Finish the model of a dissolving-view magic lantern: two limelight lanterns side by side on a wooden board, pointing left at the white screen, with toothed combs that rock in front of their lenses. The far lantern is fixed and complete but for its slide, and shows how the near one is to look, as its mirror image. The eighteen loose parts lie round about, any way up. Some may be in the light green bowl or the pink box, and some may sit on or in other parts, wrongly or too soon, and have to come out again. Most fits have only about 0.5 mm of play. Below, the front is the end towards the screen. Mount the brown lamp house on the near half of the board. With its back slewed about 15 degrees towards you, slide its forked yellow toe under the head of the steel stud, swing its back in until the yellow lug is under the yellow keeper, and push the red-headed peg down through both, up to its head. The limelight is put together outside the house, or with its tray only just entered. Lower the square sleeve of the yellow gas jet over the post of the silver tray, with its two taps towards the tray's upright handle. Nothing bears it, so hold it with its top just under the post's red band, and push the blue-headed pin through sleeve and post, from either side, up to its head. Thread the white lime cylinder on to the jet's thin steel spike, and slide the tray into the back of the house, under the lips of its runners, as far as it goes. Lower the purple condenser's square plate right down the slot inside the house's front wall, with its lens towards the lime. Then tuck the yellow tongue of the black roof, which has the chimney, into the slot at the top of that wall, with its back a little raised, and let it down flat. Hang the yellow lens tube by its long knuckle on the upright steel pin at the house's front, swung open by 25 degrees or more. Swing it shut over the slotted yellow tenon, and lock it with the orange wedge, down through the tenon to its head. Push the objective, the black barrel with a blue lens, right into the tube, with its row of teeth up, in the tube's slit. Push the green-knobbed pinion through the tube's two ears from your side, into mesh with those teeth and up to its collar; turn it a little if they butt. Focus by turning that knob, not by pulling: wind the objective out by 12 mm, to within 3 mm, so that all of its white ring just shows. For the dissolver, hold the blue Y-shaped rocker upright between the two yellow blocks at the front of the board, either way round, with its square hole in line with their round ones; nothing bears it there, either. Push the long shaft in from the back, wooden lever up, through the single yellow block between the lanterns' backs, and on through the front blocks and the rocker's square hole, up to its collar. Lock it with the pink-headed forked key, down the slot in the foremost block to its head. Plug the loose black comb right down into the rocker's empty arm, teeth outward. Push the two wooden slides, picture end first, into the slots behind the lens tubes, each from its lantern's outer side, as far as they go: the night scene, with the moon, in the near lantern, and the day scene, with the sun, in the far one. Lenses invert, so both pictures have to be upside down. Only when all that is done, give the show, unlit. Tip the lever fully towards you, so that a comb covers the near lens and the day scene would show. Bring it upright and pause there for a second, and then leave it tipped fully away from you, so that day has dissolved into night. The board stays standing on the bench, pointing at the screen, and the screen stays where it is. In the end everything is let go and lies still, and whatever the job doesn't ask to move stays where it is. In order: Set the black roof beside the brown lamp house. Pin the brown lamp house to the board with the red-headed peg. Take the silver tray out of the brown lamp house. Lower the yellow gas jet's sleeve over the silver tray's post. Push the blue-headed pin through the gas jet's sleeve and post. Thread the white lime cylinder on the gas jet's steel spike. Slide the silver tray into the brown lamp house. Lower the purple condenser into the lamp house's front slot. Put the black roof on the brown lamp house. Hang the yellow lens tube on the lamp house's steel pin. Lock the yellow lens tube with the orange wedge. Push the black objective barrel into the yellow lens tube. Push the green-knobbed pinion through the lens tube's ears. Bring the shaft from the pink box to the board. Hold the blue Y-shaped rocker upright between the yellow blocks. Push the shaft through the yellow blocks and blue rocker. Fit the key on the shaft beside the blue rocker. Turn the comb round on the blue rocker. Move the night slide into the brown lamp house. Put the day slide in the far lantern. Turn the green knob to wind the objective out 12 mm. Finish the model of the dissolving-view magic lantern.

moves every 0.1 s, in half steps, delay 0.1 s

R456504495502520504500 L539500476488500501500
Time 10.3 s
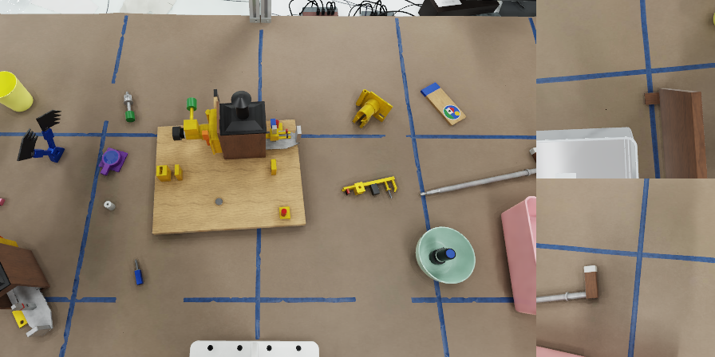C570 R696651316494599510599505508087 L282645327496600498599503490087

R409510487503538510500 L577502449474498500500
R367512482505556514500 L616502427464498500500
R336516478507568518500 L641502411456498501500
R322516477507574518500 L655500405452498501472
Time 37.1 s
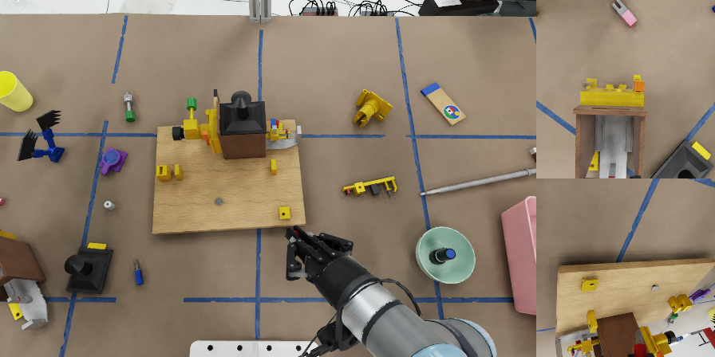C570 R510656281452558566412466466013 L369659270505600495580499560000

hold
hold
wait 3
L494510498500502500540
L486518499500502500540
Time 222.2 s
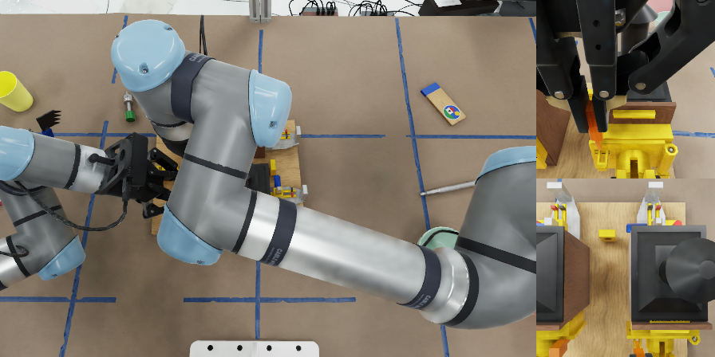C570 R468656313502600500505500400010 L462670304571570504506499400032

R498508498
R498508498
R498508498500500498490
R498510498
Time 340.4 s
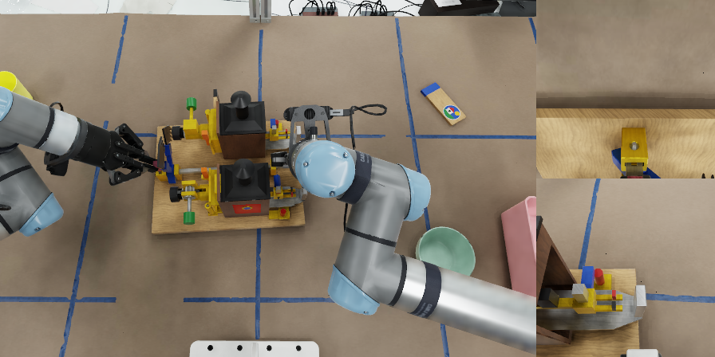C570 R518681330499588547600499504025 L438679322559581502495502600015

R494502494 L500508500
R494502494 L500508500
R494502494 L500508500
R496502494 L500508500
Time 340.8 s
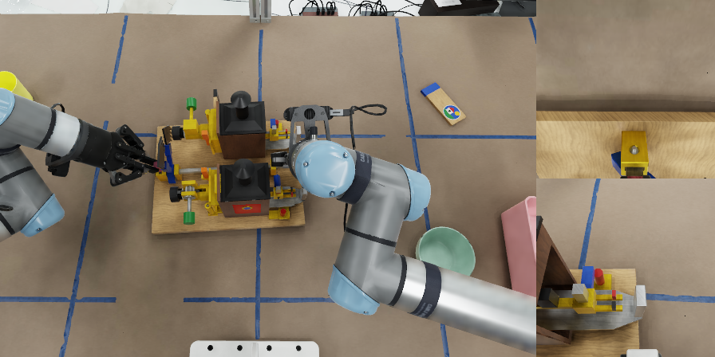C570 R518681330499588547600499504025 L438680322559581502495502600015

R496502494 L500508500500500502490
R496502494 L500508500
R496502494 L500508500
R494502494 L500506500
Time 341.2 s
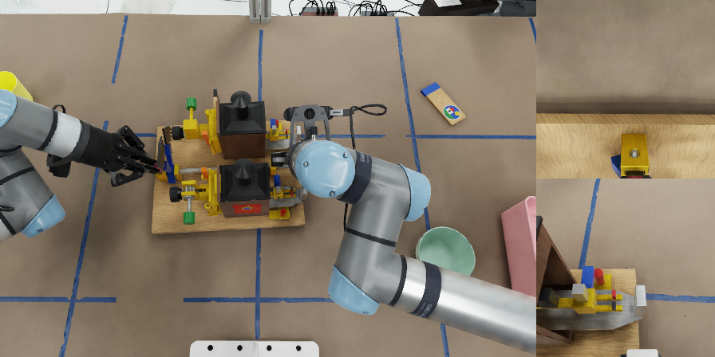C570 R518681330499588547600499504025 L438681322559581502495501600015

R494502494 L500506500
R494502494 L500506500
R496502494 L500508500
R496502494 L500506500
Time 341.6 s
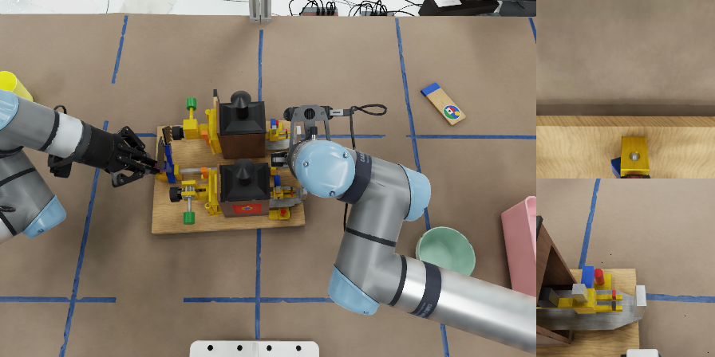C570 R518681330499588547600499504025 L438682322559581502495501600015

R496502494 L500504500
R496502494
R494502494
R494502494
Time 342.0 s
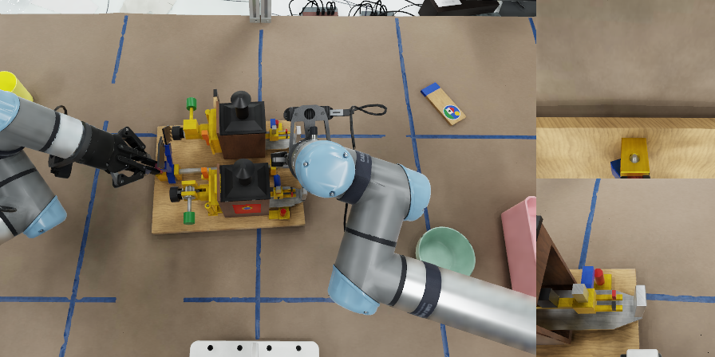C570 R518681330499588547600499504025 L438682322559581502495501600015

R494502494
R496502494
R496502494
R496502494
R494502494
R494502494
R494502494
R496502494
R496502494
R496502494498500500514 L500502500500500500514
R496502494498500500512 L500502500500500500512
R496502494498500500512 L500502500500500500512
R496502494498500500512 L500502500500500502512
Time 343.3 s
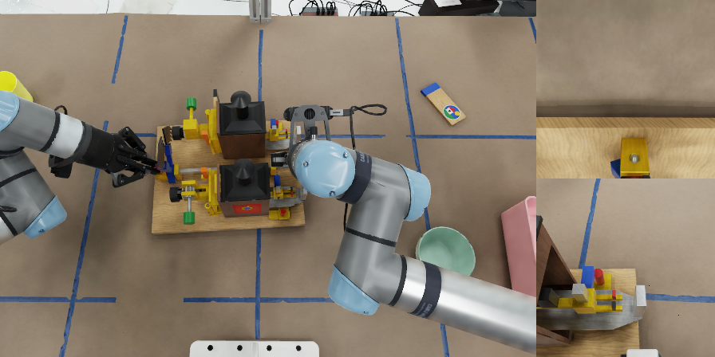C570 R518681330499588547600499504025 L438682322559581502495501600015

R496502496500500500510 L498500500500500502505
hold
hold
hold
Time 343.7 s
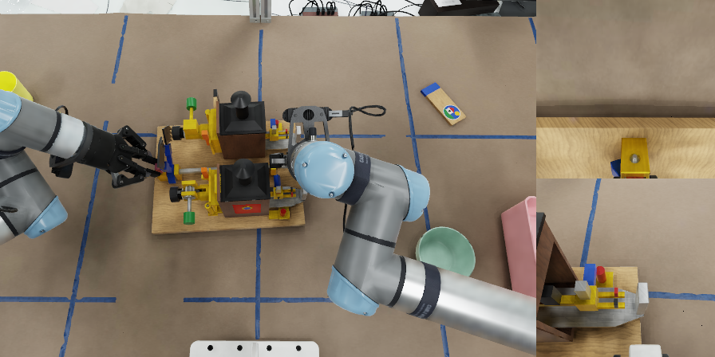C570 R517681329499589547600499504037 L439682322558581502495501600027

hold
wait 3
R500482492 L486480501
R501466482 L470458500
R500450474 L462442498504506502500
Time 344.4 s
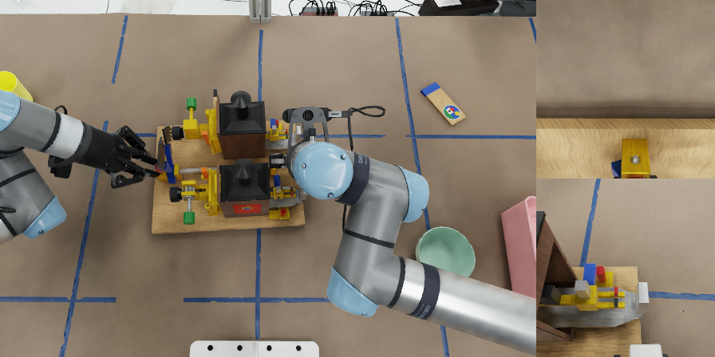C570 R517681329500588547600499504037 L438682321558581502495501600027

R500440468 L460430494508512506500
R502436466 L475432485523536517500
R502434466 L493434478536558528500
R502448474 L506440474546574537500
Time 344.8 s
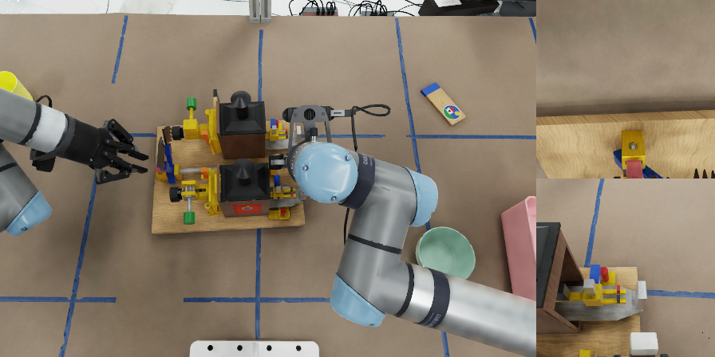C570 R517675326500588547600499504037 L434675321557582502499499600027

R503464482 L516444471553584541500
R503480490 L522444467555594547495
R502490494 L526444464557602551495
R502494496 L530442466551610555495
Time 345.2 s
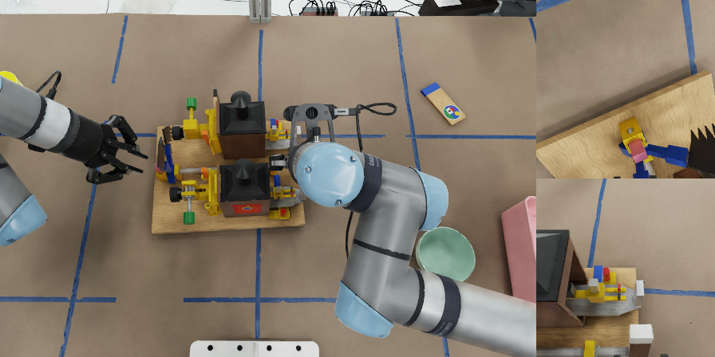C570 R517670323500588547600499504037 L435668319544590503531481593027

L534440468548614557490
L536440474538614558500
L537442476531614556500
L535446480523606553500
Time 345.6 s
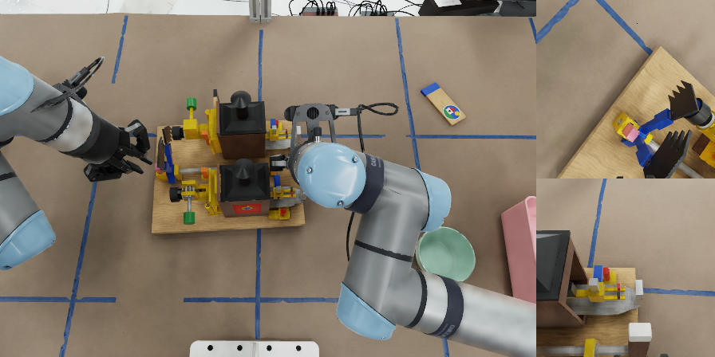C570 R517669322499588547600499504037 L439660315523597509577477560020

L535450484519598549504
L529456486515582543505
L527464490512570535505
L520474493508548526505
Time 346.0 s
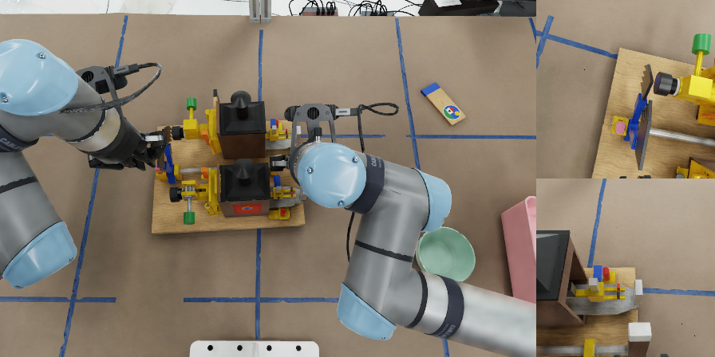C570 R517669322499588547600499504037 L443655313508599511596490525017

L514484495505530516500
L508490496502516508500
L506496498500508504500
L504498498
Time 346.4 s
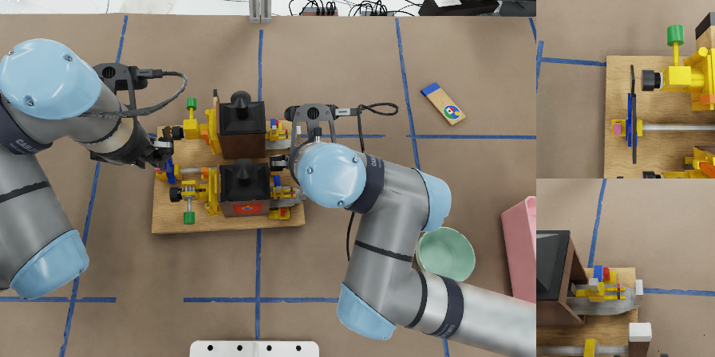C570 R517669322499588547600499504037 L444652313500599514600500506022

L504500498
L504500498
hold
hold
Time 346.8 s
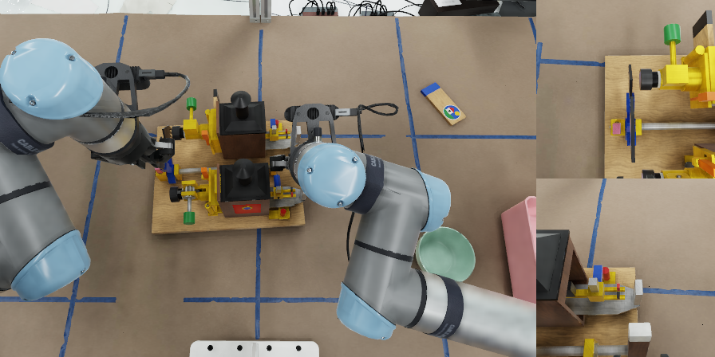C570 R517669322500588547600499504037 L445651312499599514600500504022

hold
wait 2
L499520516
L498540532
L498554540
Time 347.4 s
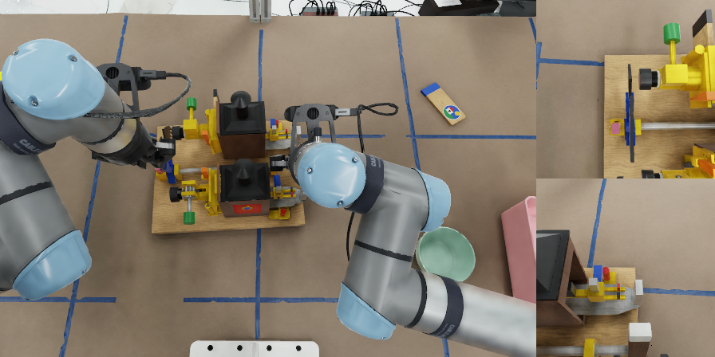C570 R517669322499588547600499504037 L445652312499599514600500504022

L497562546500498500500
L496558538
L496552530
L497546522
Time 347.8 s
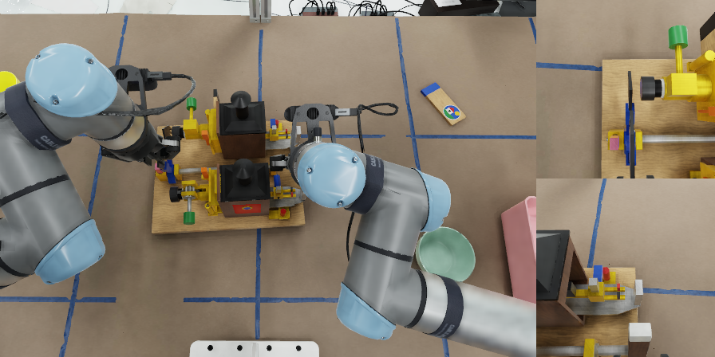C570 R517669322500588547600499504037 L445659317499599513600500505022

L497544516
L497534510
L496528506
L498520502
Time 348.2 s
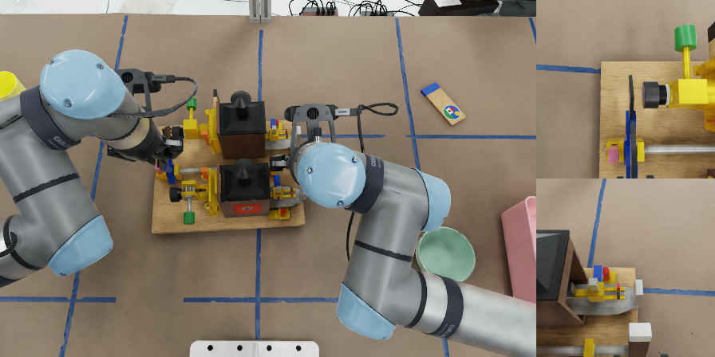C570 R517669322500588547600499504037 L445664319499599513600500505022

L498516502
L498510502
L498506500
L498504500500500500478
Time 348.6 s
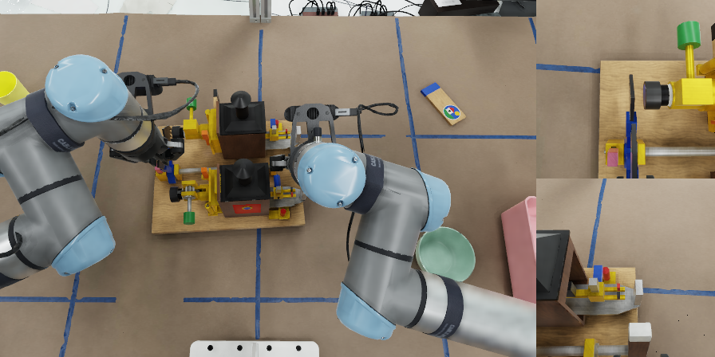C570 R517669322499588547600499504037 L445666320499599513600500505022

L498502500500500500478
L498502500500500500478
hold
L498500500500500500492
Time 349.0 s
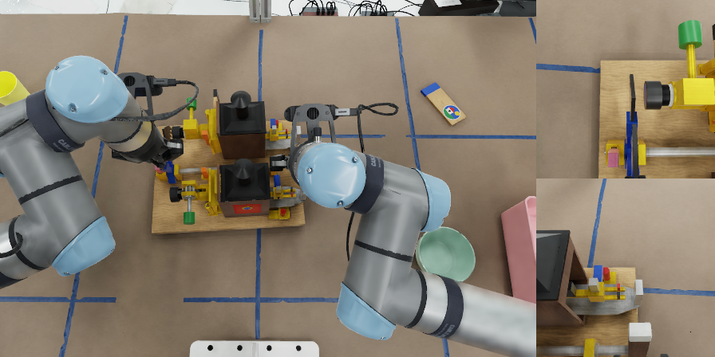C570 R517669322499588547600499504037 L445667320499599513600500505006

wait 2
L500496500
L500492498
L500484498
L500478498
L502472498
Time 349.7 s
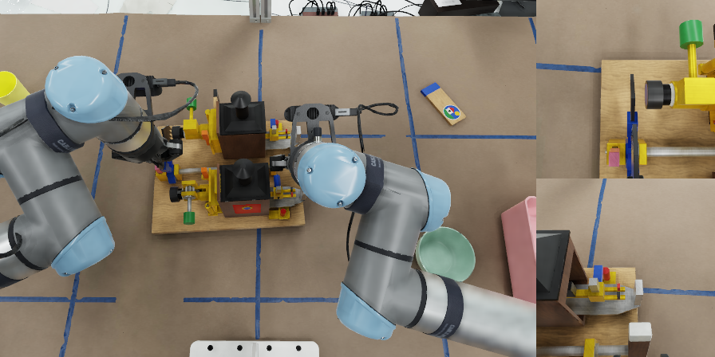C570 R517669322499588547600499504037 L444666319499599513600500505004

L502468498
L504466498
L504466498
L504464498
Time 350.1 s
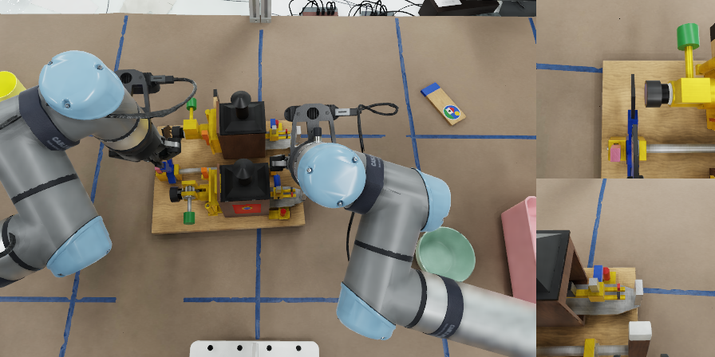C570 R517669322499588547600499504037 L444664319499599513600501505004

L502464498
L502472500
L502478500
L502486500
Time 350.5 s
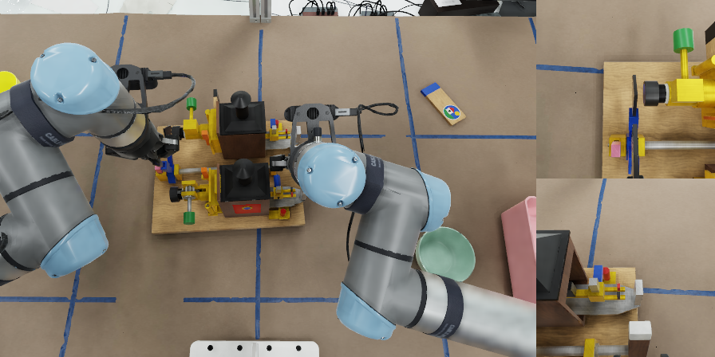C570 R517669322499588547600499504037 L444660319499599513600501505004

L502490500
L502492502
L502494502
L502494502
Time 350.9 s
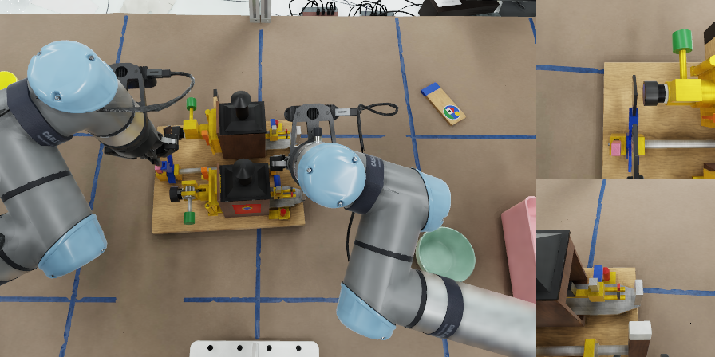C570 R517669322499588547600499504037 L444659318499599513600500505004

L502496502
hold
hold
hold
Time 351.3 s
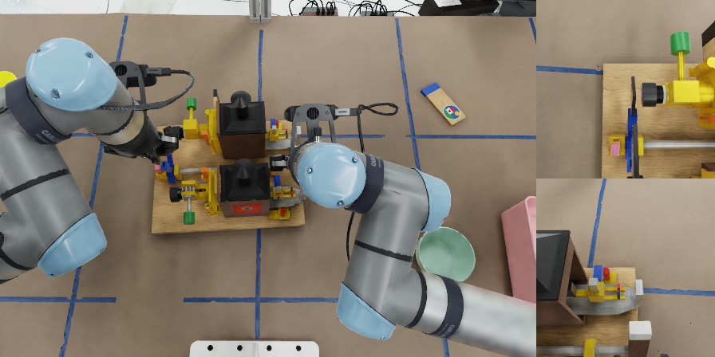C570 R517669322499588547600499504037 L445659319499599513600500505004

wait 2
R482480467495502516500 L500500498500470496496
R464458432490504531500 L500500498500438492496
R448440399485504547500 L500500498501410488496
R437428378483506555500 L500500498501390486496
R430426372482506559500 L500500498501382484496
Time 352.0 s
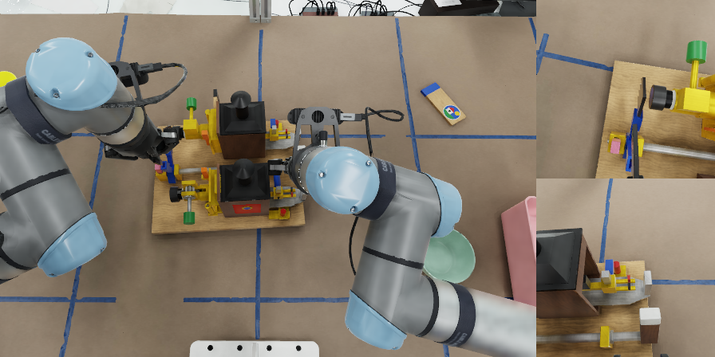C570 R515666318493589545600507502037 L445659319499599513598498520004

R424426372480506561500 L500500498501380484496
R402440378476506568500 L500500496501376484496
R381450385474506574500 L500500496501372482496
R360458406472506574500 L500500496501370482496
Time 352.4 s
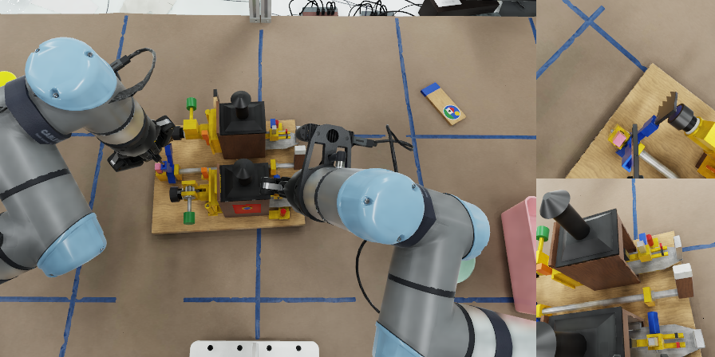C570 R504656302468587538594535498037 L445658319499599513572491569004

R347462425470506574500 L500500496503370482496
R341464449470506570500 L500500496503370482496
R334460468470504568500 L500500496503370482496
R355464483473504556500 L500500496501370482496
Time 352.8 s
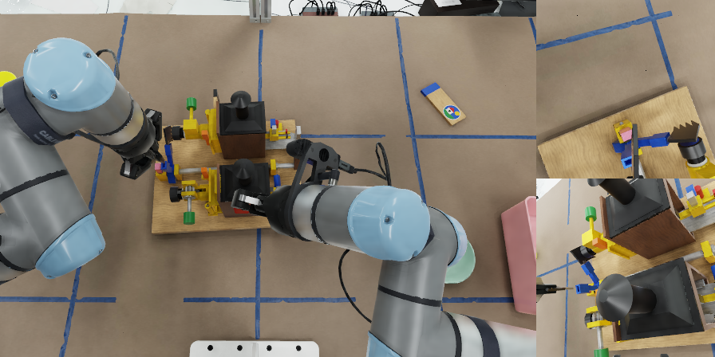C570 R486651292443577529578561490037 L445658318499599514524487596004

R377468491479502545500 L500502494501370482496
R418478497486500529500 L500502494501370482496
R450486499491500519500 L500502494501370482496
R474492500495500510500 L500502494501370482496
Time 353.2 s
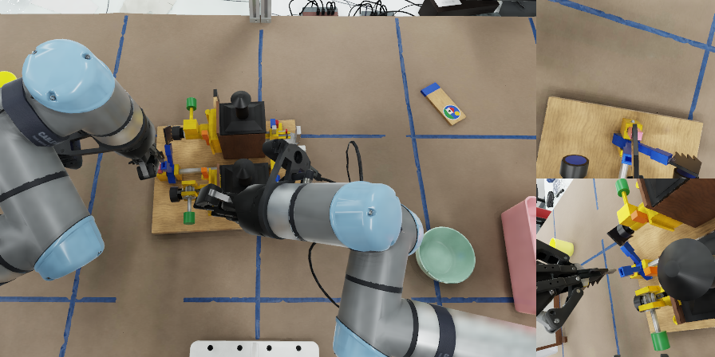C570 R471647291429567523564575483037 L445658318499599514470486594004

R488496499 L500502494501370482496
R494500500 L500502494501372482496
L500502496501374482496
L498502496501374482496
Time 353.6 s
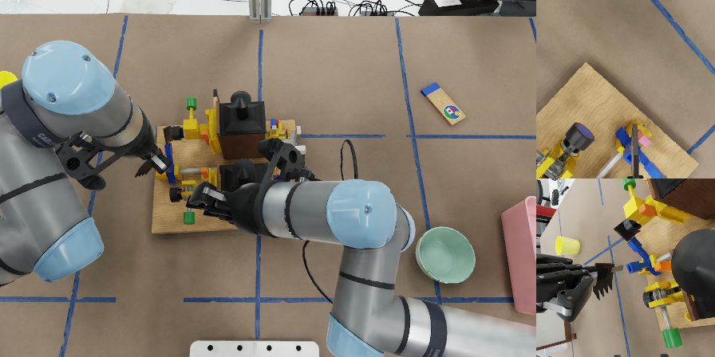C570 R469647291427565522562576481037 L445658318499599514429489569004

L498502496501374484496
L500510498501392486496
L500520498501408488496
L500520498502438492496
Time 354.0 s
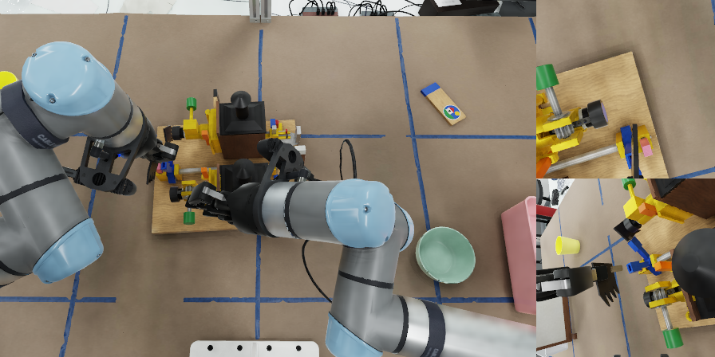C570 R468647291427564522562576481037 L445658317499599514402496519004

L500518500502460494496
L498514498500478498496
L498510498500490498496
L498506498
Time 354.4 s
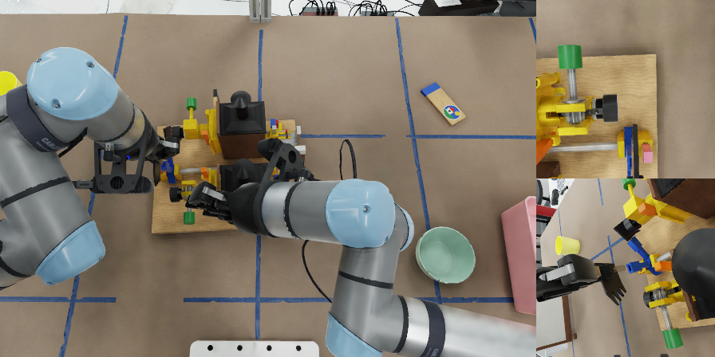C570 R468647291427564522562576481037 L445659317499599515400499498004

L498506498
L500504498
hold
hold
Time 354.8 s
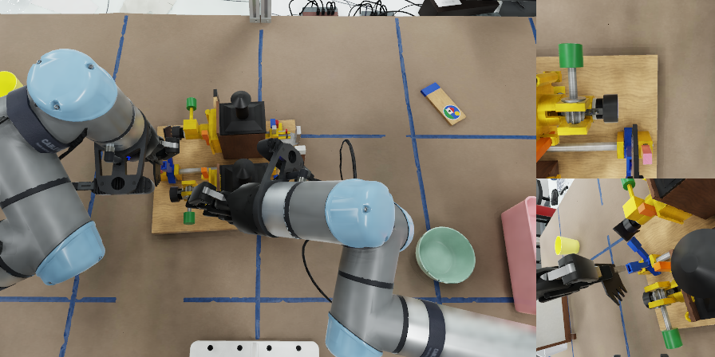C570 R468647291427565522562576481037 L445660317499599515400499497004

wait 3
L500502502
L500504502
L500506502
L500506502
L500506502
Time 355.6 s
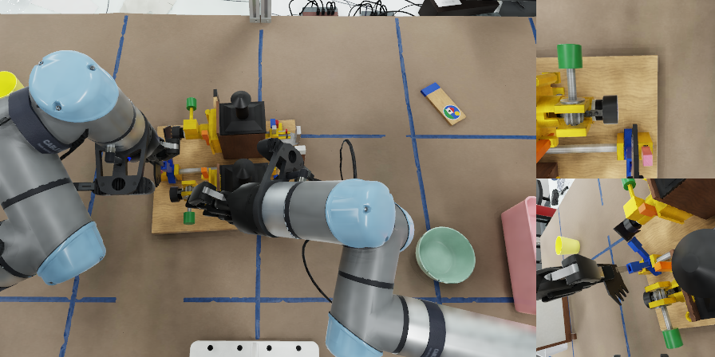C570 R468647291427565522562576481037 L445661317499599514400499497004

L500508502
L500508502
L500508502
L500506502
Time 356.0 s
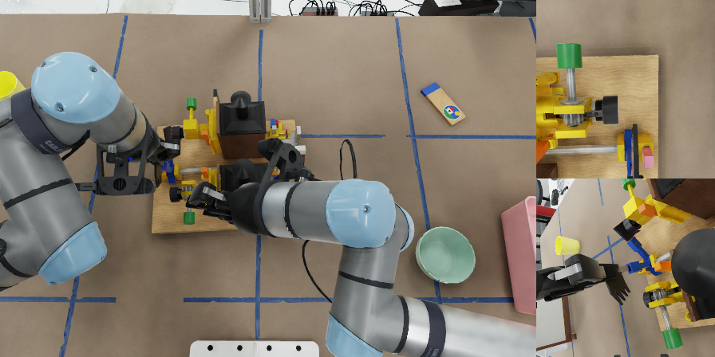C570 R468647291427565522562576481037 L445662317499599514400499497004

L500506502
L500508502
L500508502
L498508502
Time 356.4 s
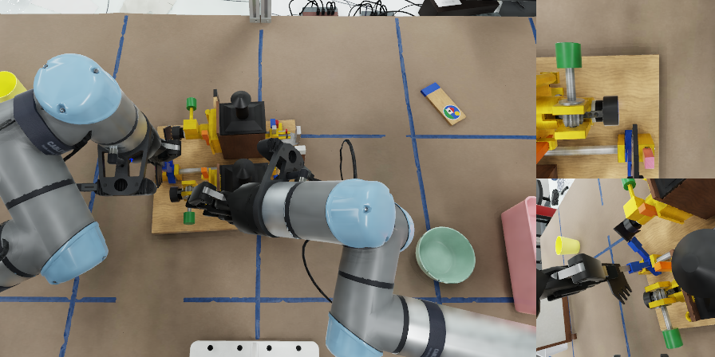C570 R468647291427564522562576481037 L445662318499599514400499497004

L498506502
L498504502
hold
hold
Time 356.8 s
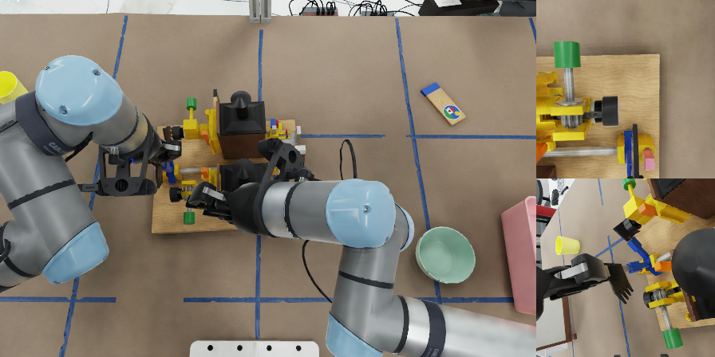C570 R468647291427564522562576481037 L445663318499599514400499497004

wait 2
L500504500
L500506500
L502508500
L502510500500500502496
L502508500
L502508500
L502508502
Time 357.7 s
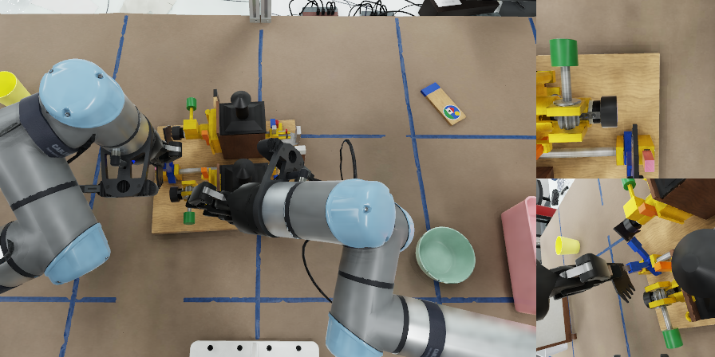C570 R468647291427564522562576481037 L445665318498599515400499497004

L502508502
L502508502
L502506502
L502506500
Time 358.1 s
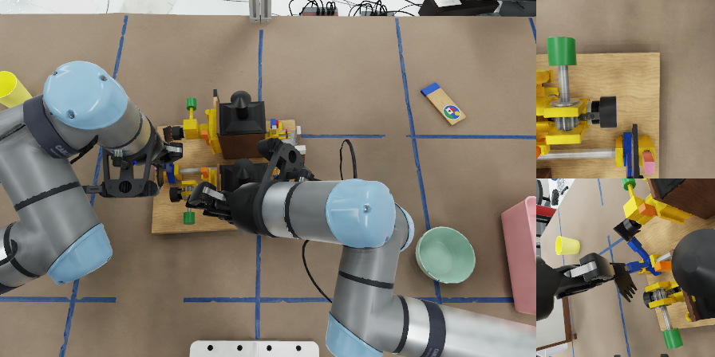C570 R468647291427564522562576481037 L445666318498599515400498497004

L502504500
L502504500
L502506500
L500506500
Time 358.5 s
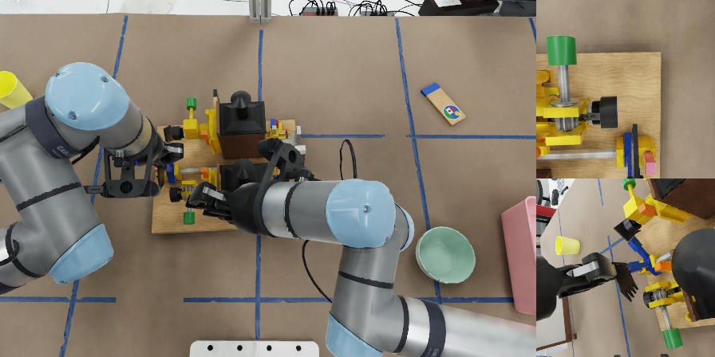C570 R468647291427564522562576481037 L445666318498599515400498497004

L500506500
L500506500
L500504500
L500504500
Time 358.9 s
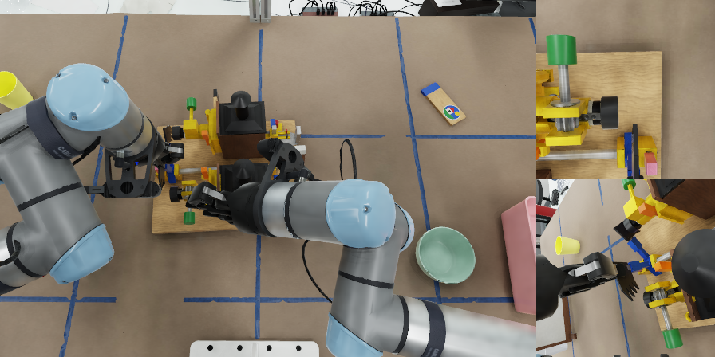C570 R468647291427564522562576481037 L445667318498599515400499497004

L498504500
L498504500
L498504500
L498504500
L498504500
L498504500
L498504498
L498504498
L498504498
L498504498
L498504500500500502514
L498504498500500502514
L498504498498500502514
